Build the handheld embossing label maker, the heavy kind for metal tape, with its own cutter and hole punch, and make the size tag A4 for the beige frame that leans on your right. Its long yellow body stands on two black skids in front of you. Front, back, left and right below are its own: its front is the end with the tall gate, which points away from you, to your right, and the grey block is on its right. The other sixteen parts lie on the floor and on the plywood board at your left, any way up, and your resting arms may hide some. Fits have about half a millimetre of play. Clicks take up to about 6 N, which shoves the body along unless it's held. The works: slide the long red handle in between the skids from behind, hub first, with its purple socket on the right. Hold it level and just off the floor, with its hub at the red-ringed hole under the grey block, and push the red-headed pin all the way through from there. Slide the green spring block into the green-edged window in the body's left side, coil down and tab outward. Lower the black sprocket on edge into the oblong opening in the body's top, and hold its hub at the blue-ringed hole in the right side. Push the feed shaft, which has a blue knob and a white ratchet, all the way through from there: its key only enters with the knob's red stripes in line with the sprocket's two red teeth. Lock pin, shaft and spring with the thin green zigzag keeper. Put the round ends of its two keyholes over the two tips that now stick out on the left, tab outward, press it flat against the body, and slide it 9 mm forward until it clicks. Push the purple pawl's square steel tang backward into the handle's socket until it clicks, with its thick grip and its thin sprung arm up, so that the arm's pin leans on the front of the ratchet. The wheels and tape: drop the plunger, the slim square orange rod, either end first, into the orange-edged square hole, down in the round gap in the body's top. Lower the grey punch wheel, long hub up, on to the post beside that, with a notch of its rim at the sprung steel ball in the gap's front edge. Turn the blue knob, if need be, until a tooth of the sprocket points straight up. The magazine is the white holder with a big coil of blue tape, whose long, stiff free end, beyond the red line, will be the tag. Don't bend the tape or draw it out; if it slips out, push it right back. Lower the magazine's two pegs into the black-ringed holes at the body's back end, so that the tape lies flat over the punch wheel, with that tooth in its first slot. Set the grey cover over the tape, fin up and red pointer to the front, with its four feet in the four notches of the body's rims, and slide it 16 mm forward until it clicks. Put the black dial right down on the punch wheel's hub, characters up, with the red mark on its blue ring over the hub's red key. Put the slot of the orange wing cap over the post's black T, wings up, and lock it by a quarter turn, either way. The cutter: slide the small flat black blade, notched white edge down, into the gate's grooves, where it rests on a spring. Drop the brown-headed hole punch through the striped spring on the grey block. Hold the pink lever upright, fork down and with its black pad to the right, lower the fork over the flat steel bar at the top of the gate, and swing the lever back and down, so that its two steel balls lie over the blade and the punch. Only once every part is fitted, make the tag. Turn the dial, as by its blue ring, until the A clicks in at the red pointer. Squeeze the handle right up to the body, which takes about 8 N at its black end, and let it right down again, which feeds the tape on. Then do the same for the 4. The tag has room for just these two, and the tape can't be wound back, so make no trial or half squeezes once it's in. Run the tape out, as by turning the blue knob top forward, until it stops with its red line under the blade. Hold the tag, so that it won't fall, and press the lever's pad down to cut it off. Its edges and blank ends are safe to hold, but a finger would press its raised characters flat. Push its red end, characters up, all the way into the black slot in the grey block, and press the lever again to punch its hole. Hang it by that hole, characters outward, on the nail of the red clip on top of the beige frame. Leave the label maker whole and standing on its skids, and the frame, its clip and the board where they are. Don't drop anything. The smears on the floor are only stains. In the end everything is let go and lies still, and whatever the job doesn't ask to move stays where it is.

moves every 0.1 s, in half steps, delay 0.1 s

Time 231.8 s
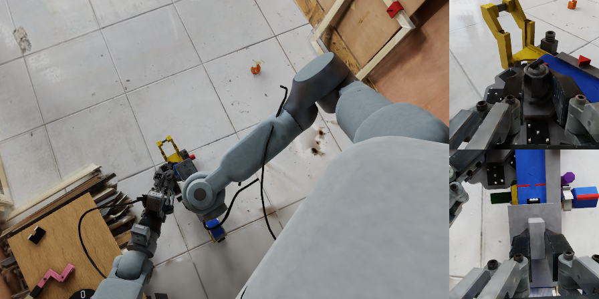C571 R478771303492598516585498552014e556674347 L461769323521534592598500478023e435673198

R499500507501500501490 L504500498
R496500504e491486513 L506498500
R494498503e486484515 L506498500e509510487
R493498510 L506500500501502499490e512512487
R493500516 L506498500
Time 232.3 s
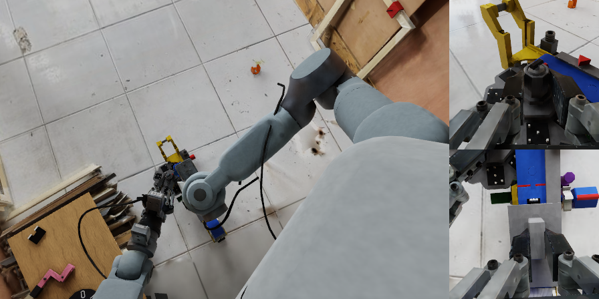C571 R478771303492598516585498552014e555672348 L461769323521534592598500478022e435674197

R493500516 L507498498
R492500514e488486510 L508498500
R493500513e485484513 L508498500
R493500516 L508498500
